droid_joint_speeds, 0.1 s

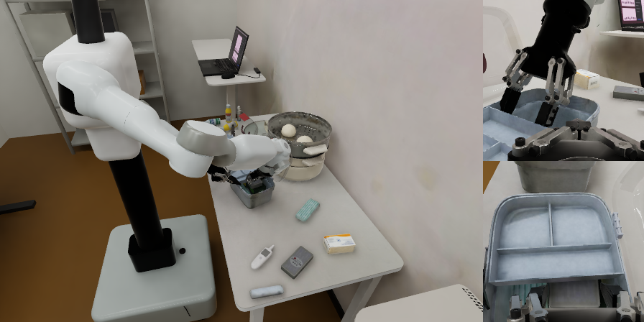R joints 11 49 -73 71 31 0 -54, 502 -87 66, -8 53 -84, 97 25 7, 62. L joints 60 -69 22 -93 -13 0 -11, 424 -126 98, 74 -64 -20, -65 -76 0, 0. Camera 268 -931 822, 16 79 -59, 98 -20 0

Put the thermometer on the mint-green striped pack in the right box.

[0.07, -0.13, 0.02, 0.19, 0.00, -0.09, -0.04, 0.31, 0.00, 0.00, 0.00, 0.00, 0.00, 0.00, 0.00, 1.00]
